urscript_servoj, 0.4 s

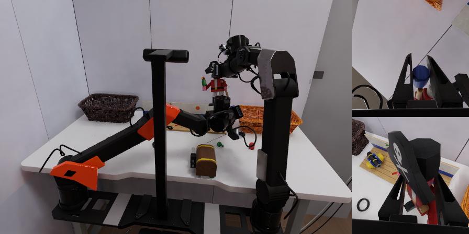R joints 18 100 -98 25 10 3, 427 -160 289, 77 43 -47, 42 -90 -13, 36. L joints -69 153 -129 -24 44 149, 360 -245 159, 91 -40 -5, 32 79 -53, 20. Camera -556 -117 520, 90 13 -41, 14 -99 1
servoj([0.3150, 1.7400, -1.7060, 0.4411, 0.1678, 0.0469]) # right
rq_move(156) # right
servoj([-1.2095, 2.6721, -2.2531, -0.4158, 0.7703, 2.5935]) # left
rq_move(200) # left

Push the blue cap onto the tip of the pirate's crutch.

servoj([0.3150, 1.7208, -1.6649, 0.4063, 0.1686, 0.0509]) # right
rq_move(255) # right
rq_move(255) # left
